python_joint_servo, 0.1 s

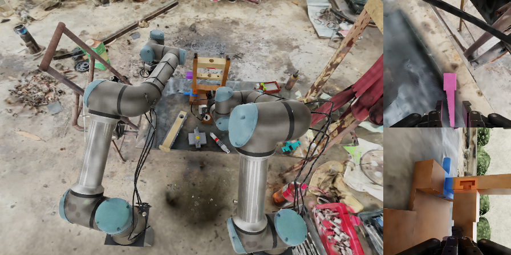R joints 100 -56 96 -18 86 -90, 706 -23 66, 90 23 -38, 37 7 93, 0. L joints 78 -33 45 -92 -87 18, 806 291 34, -15 9 -98, 50 86 0, 33. Camera -135 47 1015, 54 1 -84, 6 -100 2
right.servo_j([1.748, -0.973, 1.680, -0.319, 1.506, -1.569])
right.gripper.move(0.000)
left.servo_j([1.365, -0.574, 0.787, -1.613, -1.517, 0.321])
left.gripper.move(0.033)

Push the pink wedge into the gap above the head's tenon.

left.servo_j([1.363, -0.567, 0.818, -1.650, -1.514, 0.323])
